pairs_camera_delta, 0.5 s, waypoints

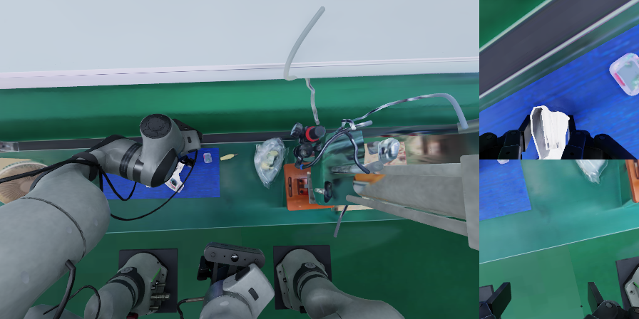R -26 271 532, 0 1 100, 98 17 0, 88. L -235 3 779, -10 23 97, 88 48 -2, 43. Camera 797, 1 -8 -100

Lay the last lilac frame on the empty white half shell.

R: position x=+2 y=-1 z=+1 rotation rx=+0.3 ry=+0.4 rz=+0.3 grip=-1 | L: position x=+7 y=-3 z=-18 rotation rx=+0.6 ry=+0.5 rz=-2.2 grip=+26
